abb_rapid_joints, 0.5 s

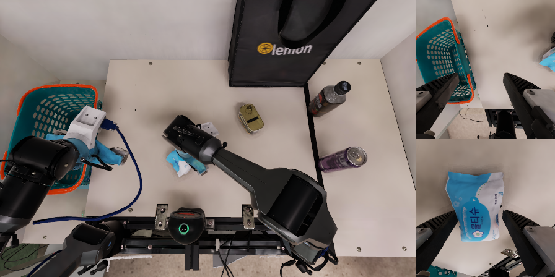R joints 52 118 -91 0 68 108, 244 40 179, 0 0 -100, -82 -58 0, 92. L joints -17 66 -54 16 68 -2, 244 279 298, 32 17 -93, -28 -93 -26, 91. Camera 111 -25 834, 28 1 -96, 0 -100 -1
T_ROB_R: MoveAbsJ [51.9,117.5,-91.1,0.3,68.0,108.4], vmax, fine, tool0;
T_ROB_R: g_MoveTo 92.4;
T_ROB_L: MoveAbsJ [-17.0,66.5,-54.0,15.9,67.6,-1.6], vmax, fine, tool0;
T_ROB_L: g_MoveTo 91.3;

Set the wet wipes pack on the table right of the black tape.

T_ROB_R: MoveAbsJ [51.8,117.9,-91.5,-0.1,68.5,108.0], vmax, fine, tool0;
T_ROB_R: g_MoveTo 36.3;
T_ROB_L: g_MoveTo 92.4;
